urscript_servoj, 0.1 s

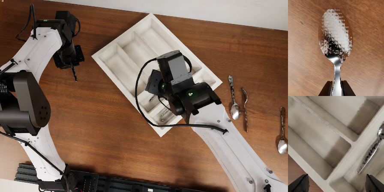R joints 32 98 76 -36 -2 40, 366 -9 165, 42 32 -85, -5 -93 -37, 53. L joints 6 127 102 -63 -12 -22, 427 341 54, -2 21 -98, 49 -85 -19, 10. Camera 152 6 747, 26 4 -96, 15 -99 0
servoj([0.5639, 1.7033, 1.3317, -0.6337, -0.0429, 0.6995]) # right
rq_move(111) # right
servoj([0.1122, 2.2200, 1.7800, -1.0930, -0.2145, -0.3865]) # left
rq_move(229) # left

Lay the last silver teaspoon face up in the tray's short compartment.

servoj([0.5572, 1.5941, 1.1600, -0.4513, -0.0404, 0.5121]) # right
rq_move(107) # right
servoj([0.1297, 2.1542, 1.8837, -1.2426, -0.0485, -0.4493]) # left
rq_move(255) # left
